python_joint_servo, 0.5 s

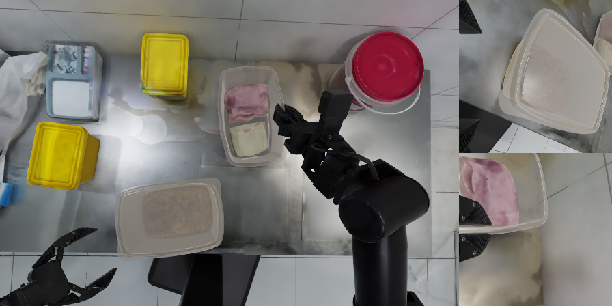R joints -17 -12 27 -101 -37 61 -12, 497 5 93, 54 42 -73, 42 -89 -19, 9. L joints 59 89 -47 -107 20 -40 36, 17 296 70, 50 -45 -74, -67 -74 1, 103. Camera 292 103 699, 8 -2 -100, 34 -94 4
right.servo_j([-0.292, -0.203, 0.465, -1.763, -0.648, 1.069, -0.209])
right.gripper.move(0.009)
left.servo_j([1.029, 1.552, -0.813, -1.866, 0.350, -0.699, 0.630])
left.gripper.move(0.103)

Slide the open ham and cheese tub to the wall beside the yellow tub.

right.servo_j([-0.428, -0.012, 0.561, -1.492, -0.707, 0.926, -0.417])
right.gripper.move(0.000)
left.servo_j([0.995, 1.515, -0.787, -1.895, 0.371, -0.630, 0.582])
